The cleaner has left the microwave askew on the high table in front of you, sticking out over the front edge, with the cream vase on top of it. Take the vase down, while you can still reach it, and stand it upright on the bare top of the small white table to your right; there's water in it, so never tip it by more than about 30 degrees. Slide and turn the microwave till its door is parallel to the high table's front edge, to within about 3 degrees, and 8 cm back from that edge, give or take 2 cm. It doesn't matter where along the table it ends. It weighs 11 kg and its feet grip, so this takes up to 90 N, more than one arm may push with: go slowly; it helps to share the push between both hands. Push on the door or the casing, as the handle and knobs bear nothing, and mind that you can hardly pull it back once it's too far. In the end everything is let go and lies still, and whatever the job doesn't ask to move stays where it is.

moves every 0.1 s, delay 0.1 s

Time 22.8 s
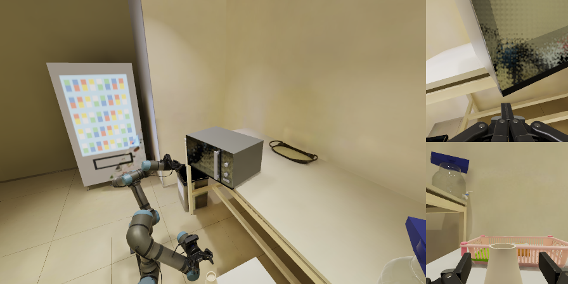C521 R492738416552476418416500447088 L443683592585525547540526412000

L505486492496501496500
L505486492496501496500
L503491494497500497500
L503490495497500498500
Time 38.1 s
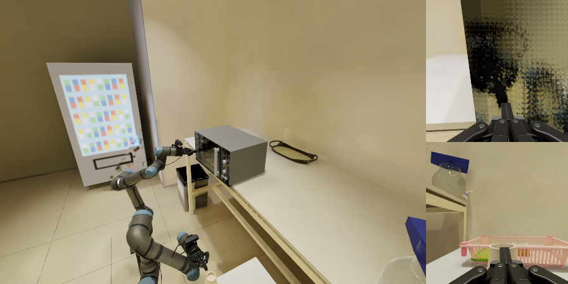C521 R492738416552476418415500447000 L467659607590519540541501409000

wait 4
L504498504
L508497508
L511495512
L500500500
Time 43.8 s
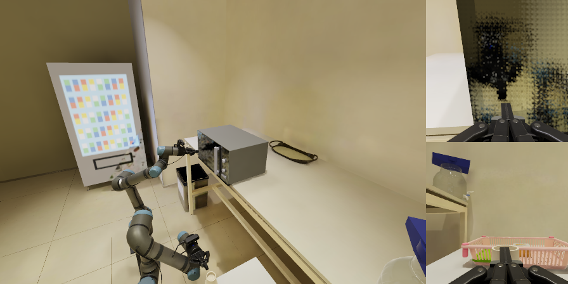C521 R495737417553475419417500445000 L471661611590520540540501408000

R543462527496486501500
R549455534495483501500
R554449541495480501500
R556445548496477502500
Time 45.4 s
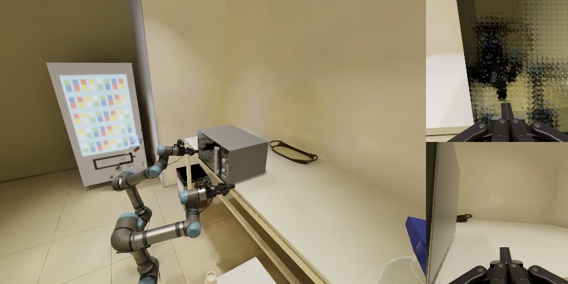C521 R533664497596491526525490404000 L471661611590520540540501408000

R461468543503480508500
R462473535503483507500
R467478527503486506500
R473484519502490504500
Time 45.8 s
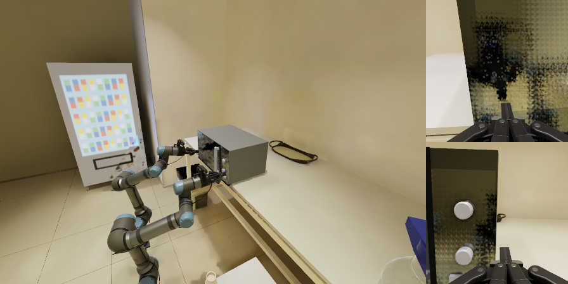C521 R520653512588498548548497412000 L471661611590520540540501408000

R483490512501494503500
R492495505
R498498502
R499500500
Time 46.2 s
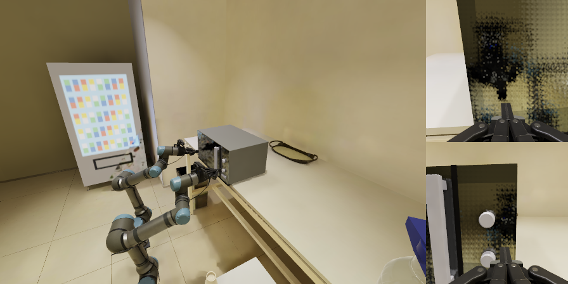C521 R514650516584501554554500416000 L471661611590520540540501408000

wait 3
R506500503 L499502501
R511500506 L499503502500498499500
R515500508 L498504503
R514500508 L499505503500497499500
R515501508 L498505503500498499500
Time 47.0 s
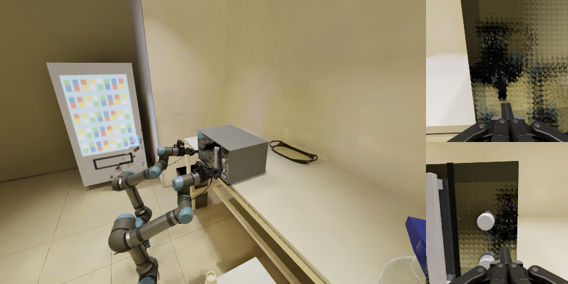C521 R517650518584501555555500416000 L470661611589519541542501409000

R513501507 L498504503500497499500
R513498507 L504500504
R513496507 L510497506
R514494508 L515495507
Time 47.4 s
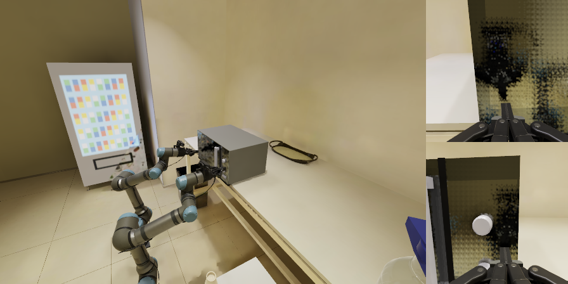C521 R522649521584500555555500416000 L470662613588518544544500410000

R514495508 L514495507
R500500500 L500500500
R500500500 L500500500
R491503495 L496502498
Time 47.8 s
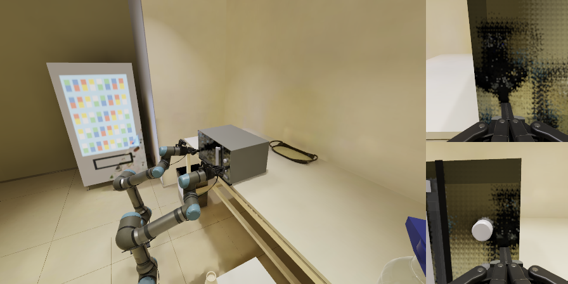C521 R525649522584501554554500416000 L473661614588518544544500410000

R494503498 L497503499
R496501498 L497502498
hold
hold
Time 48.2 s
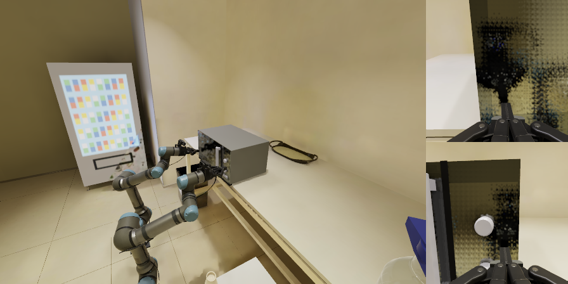C521 R523649521584501555555500416000 L472661614588518544544500410000

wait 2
L506499502
L512497503
L516495504
L515495504
L500500500
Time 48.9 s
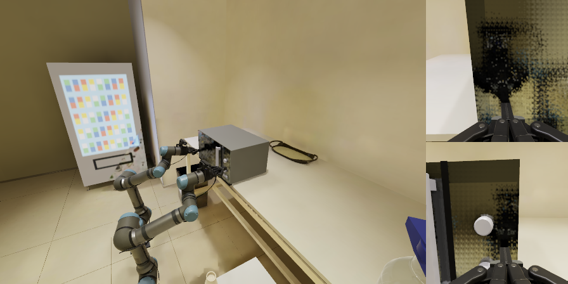C521 R523649521584501555555500416000 L474660615588518544545500411000

L500500500
L494505496
hold
R505499504 L504497504
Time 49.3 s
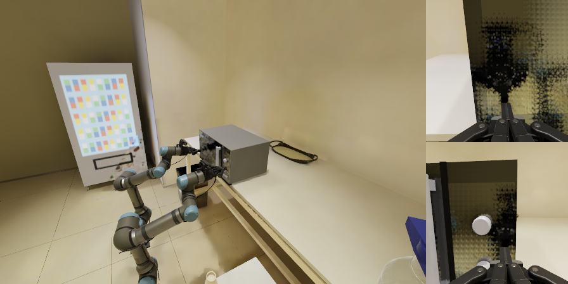C521 R523649521584501555555500416000 L475661615588518544544500410000

R509497508 L508496508
R513496511 L511496512
R512496511 L511496512
R500500500 L500500500
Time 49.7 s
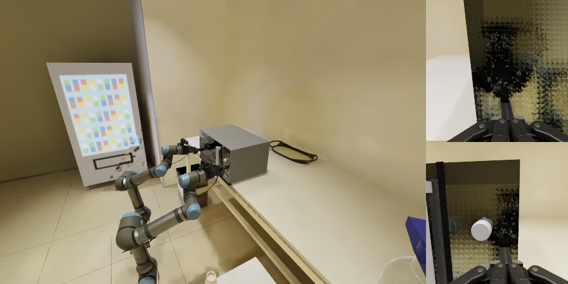C521 R525648523584500554554500416000 L476660616588518544544500410000

R500500500 L500500500
R497499498 L493505491
R498500498 L494503492
R498502497
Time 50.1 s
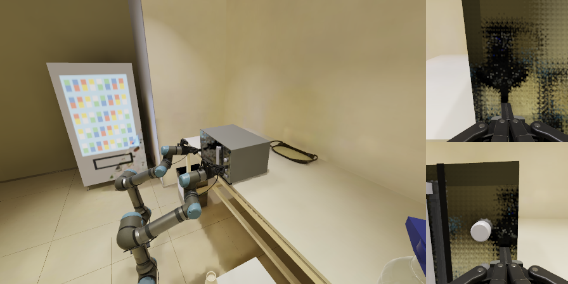C521 R525648523584501555555500416000 L476660616588518544544500410000

R505498503 L504499504
R509496508500501500500 L508497508
R513495511 L512496511
R512496511 L512495511
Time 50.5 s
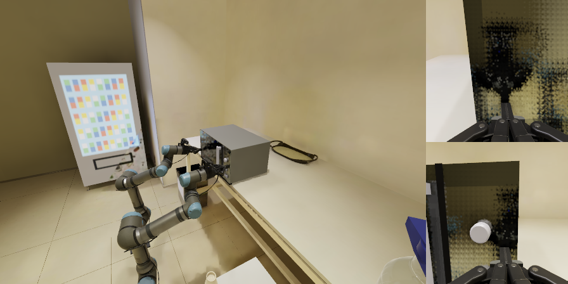C521 R526647524584501554554500416000 L478659618588518544544500410000

R500500500 L500500500
R500500500 L500500500
R490507490
R493505493 L498502498
